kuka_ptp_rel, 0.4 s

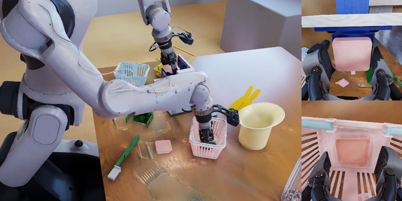R joints -38 -74 38 -57 -42 41 64, 532 -167 32, 26 -5 -97, -17 -99 0, 77. L joints 135 96 -106 -107 -119 16 6, 416 155 172, 29 9 -95, 31 -95 0, 64. Camera 282 -989 822, 3 81 -59, 100 -3 0

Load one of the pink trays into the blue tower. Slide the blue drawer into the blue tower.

R: PTP_REL {A1 -0.16, A2 -1.23, A3 0.69, A4 2.72, A5 -0.15, A6 -1.41, A7 -1.59}
R: GRIP(78.6)
L: PTP_REL {A1 0.35, A2 -0.88, A3 -0.58, A4 0.12, A5 0.75, A6 0.55, A7 0.38}
L: GRIP(44.9)
